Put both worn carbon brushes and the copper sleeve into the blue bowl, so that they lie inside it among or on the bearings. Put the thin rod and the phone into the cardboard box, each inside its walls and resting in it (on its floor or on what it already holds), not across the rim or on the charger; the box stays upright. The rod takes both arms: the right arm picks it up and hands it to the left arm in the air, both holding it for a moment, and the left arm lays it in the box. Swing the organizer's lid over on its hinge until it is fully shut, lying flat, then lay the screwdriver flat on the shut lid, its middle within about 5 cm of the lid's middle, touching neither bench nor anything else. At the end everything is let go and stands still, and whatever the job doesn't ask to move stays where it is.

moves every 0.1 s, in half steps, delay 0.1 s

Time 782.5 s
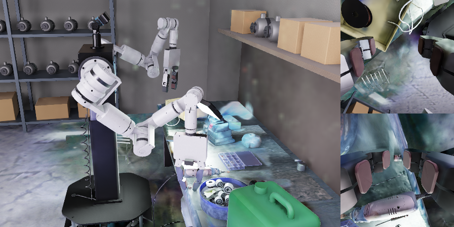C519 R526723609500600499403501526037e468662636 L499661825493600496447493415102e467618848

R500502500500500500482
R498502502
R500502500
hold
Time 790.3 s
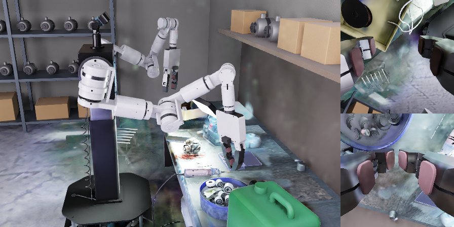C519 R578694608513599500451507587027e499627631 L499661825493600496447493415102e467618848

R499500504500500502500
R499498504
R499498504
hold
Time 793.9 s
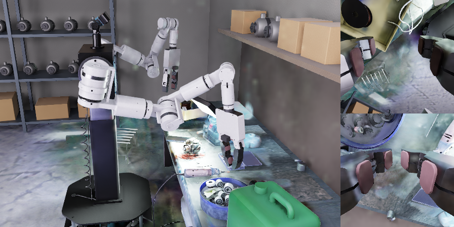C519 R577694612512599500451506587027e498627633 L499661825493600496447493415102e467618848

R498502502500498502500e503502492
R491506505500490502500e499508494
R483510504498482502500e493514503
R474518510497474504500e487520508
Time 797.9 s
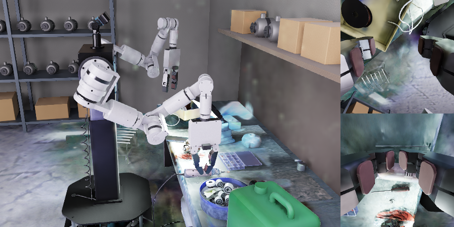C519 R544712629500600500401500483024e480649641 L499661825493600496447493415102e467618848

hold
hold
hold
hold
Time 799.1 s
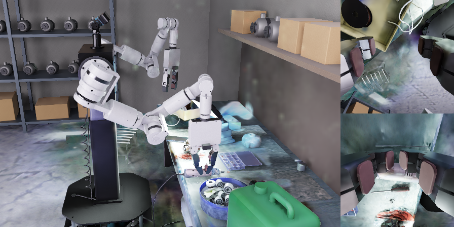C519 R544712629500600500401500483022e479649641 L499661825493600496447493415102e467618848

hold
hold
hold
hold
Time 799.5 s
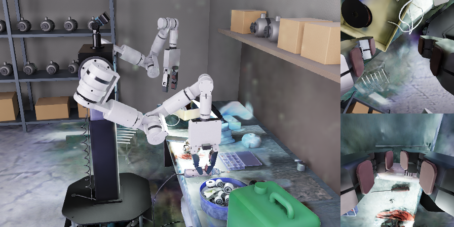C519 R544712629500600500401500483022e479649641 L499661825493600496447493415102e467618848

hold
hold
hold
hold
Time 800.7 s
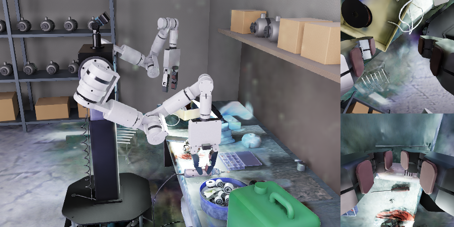C519 R544712629500600500401500483027e479649641 L499661825493600496447493415102e467618848

hold
hold
hold
hold
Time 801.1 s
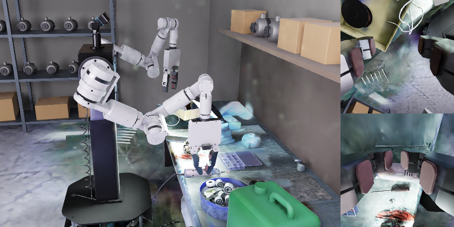C519 R544712629500600500401500483027e479649641 L499661825493600496447493415102e467618848

hold
hold
hold
hold
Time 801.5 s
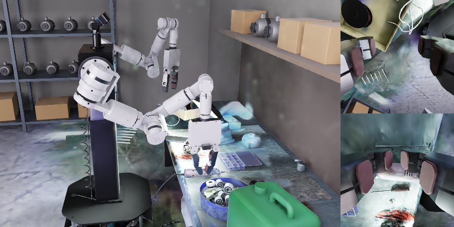C519 R544712629500600500401500483028e479649641 L499661825493600496447493415102e467618848

hold
hold
hold
hold
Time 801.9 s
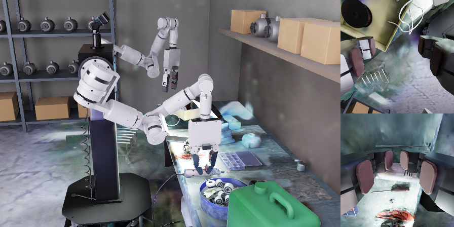C519 R544712629500600500401500483028e479649641 L499661825493600496447493415102e467618848

hold
R500502500500500500489
R500504500500500500492
R500504498
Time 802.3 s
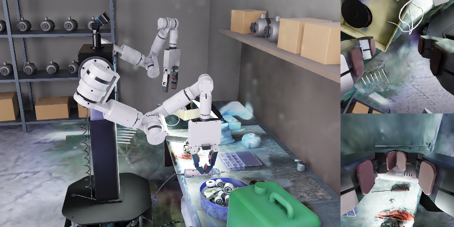C519 R544713629500600499401500483015e479649641 L499661825493600496447493415102e467618848

R500504498e496494512
R500504498e496492516
R500506502
R500506500
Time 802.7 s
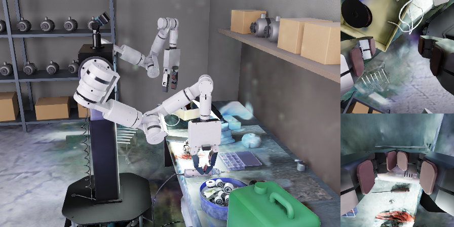C519 R544713628501600500401501483014e479649642 L499661825493600496447493415102e467618848

hold
R500502498
R501504496
R501506496
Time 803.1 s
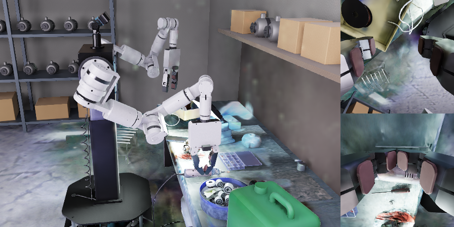C519 R544714628501600500401501483014e478649642 L499661825493600496447493415102e467618848

R500504498
R500504498
R500504498
R500506498
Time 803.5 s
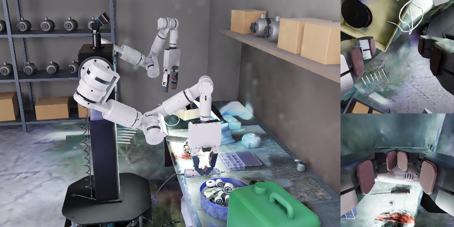C519 R544715628501600500401501483014e478650642 L499661825493600496447493415102e467618848

R500504498
R500504498
R500504498
R500504498
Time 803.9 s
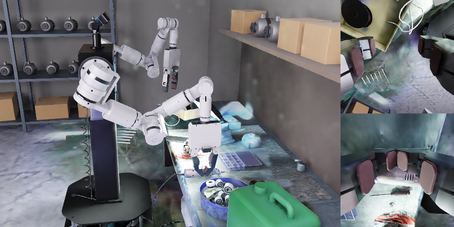C519 R544716627501600499401501483014e478650642 L499661825493600496447493415102e467618848

R500504498
R500504498
R500506498e497496508
R501506496e497496508
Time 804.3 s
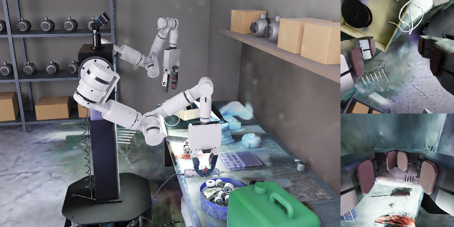C519 R545717627501600499401501483014e478650642 L499661825493600496447493415102e467618848

R500504500
R500504500
R500504498
R500504498
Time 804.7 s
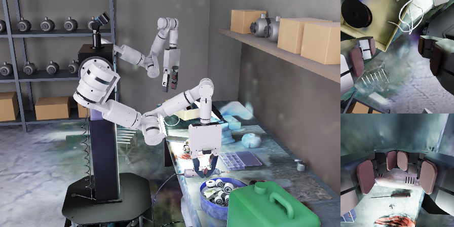C519 R545717627501600500401501483014e477650642 L499661825493600496447493415102e467618848

R500504498
R500504498
R500504498
R500506498
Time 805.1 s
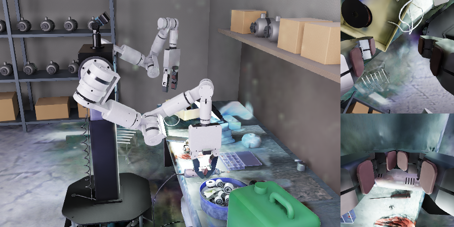C519 R545718627501600500401501483014e477650642 L499661825493600496447493415102e467618848

R500504498
R500504498
R500504498
R501504496
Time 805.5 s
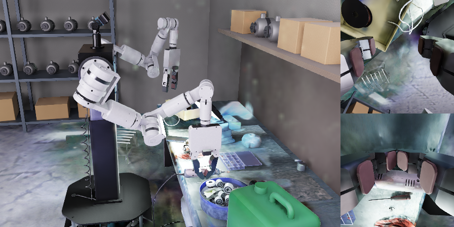C519 R545719626501600499401501483014e477651642 L499661825493600496447493415102e467618848

R500504498
R498506498
R500506498
R500504498
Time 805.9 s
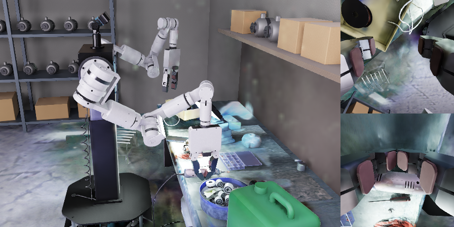C519 R545720625501600499401501483014e476651642 L499661825493600496447493415102e467618848

R500502498
R500504498
R500504498
R500504498500498500500
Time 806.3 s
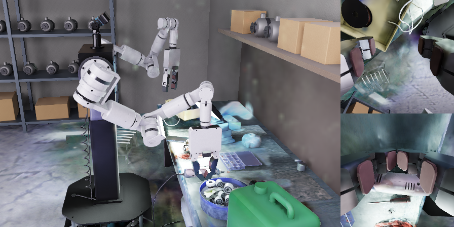C519 R545721625501600499401501483014e476652642 L499661825493600496447493415102e467618848

R501506496
R501506496
R500504498
R500504500
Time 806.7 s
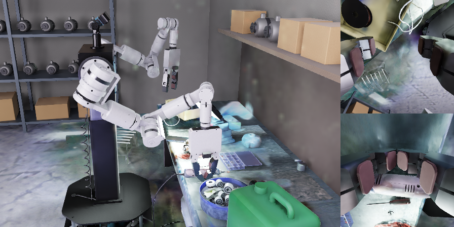C519 R545722625501600499402501482014e476652641 L499661825493600496447493415102e467618848

hold
R500504500
hold
R500504498
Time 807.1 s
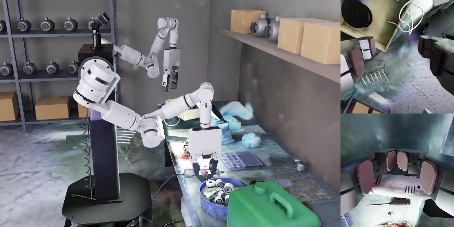C519 R545722625501600499402501482014e476652641 L499661825493600496447493415102e467618848

R500504500
R500504500
hold
R500504500
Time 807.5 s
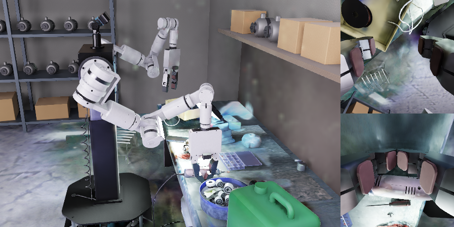C519 R545723625501600499402501482014e476653641 L499661825493600496447493415102e467618848

R500504500
R500504500
hold
R500504500
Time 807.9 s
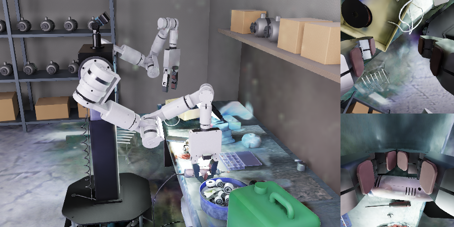C519 R545724625501600499402501482014e475653641 L499661825493600496447493415102e467618848

R500504500
R500504498
R500500500
R500500500
R500500500
R500496500
R498496500
R500496500
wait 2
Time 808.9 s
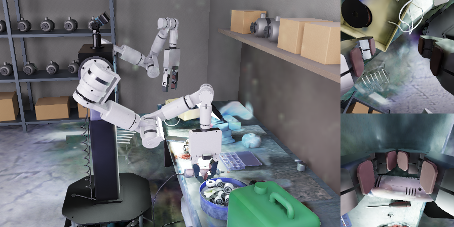C519 R545724625501600499402501482014e475653641 L499661825493600496447493415102e467618848

hold
R500502498
R489504494
R479504493
R479502493
R477502493500502500500
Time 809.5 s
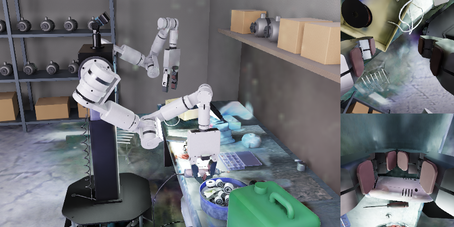C519 R542724623501600500402501482014e474654641 L499661825493600496447493415102e467618848

R477502493
R479500493
R487500494
R488500496500502500500
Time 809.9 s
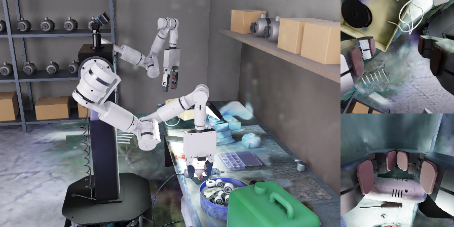C519 R538724622501600500401501483014e471656641 L499661825493600496447493415102e467618848

R484502496
R484502496
R487500494
R486500496500502500500
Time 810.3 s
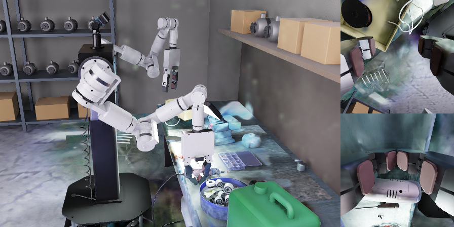C519 R535724621501600500401501484014e469657641 L499661825493600496447493415102e467618848

R488502496
R490502499
R490500499
R490500497
